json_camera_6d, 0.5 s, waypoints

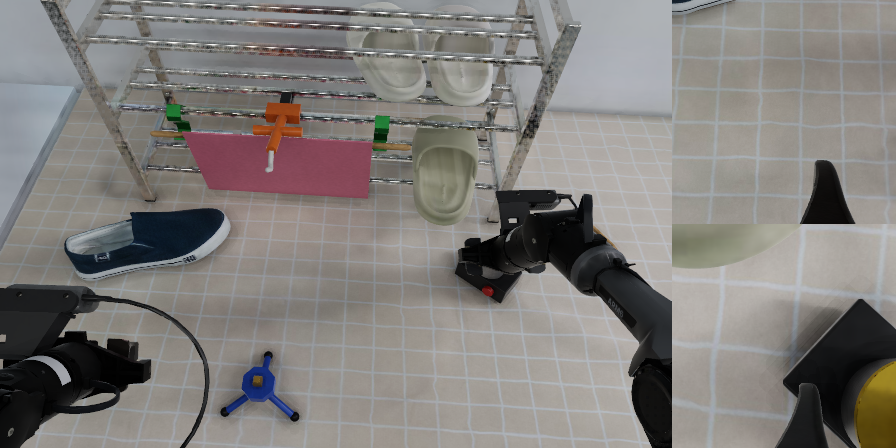R 251 59 830, -5 22 98, 100 -2 6, 67. L -261 147 595, 4 2 100, 100 3 -4, 41. Camera 764, 0 -58 -81
{"right": {"position": [0.251, 0.059, 0.830], "rotation": [-0.033, -0.976, 0.214, 0.998, -0.021, 0.055], "gripper": 0.067}, "left": {"position": [-0.261, 0.147, 0.595], "rotation": [0.035, -0.999, 0.016, 0.998, 0.034, -0.043], "gripper": 0.041}}

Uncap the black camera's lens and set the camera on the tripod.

{"right": {"position": [0.250, 0.062, 0.831], "rotation": [-0.031, -0.975, 0.222, 0.998, -0.019, 0.057], "gripper": 0.068}, "left": {"position": [-0.261, 0.147, 0.596], "rotation": [0.038, -0.999, 0.015, 0.999, 0.037, -0.038], "gripper": 0.042}}
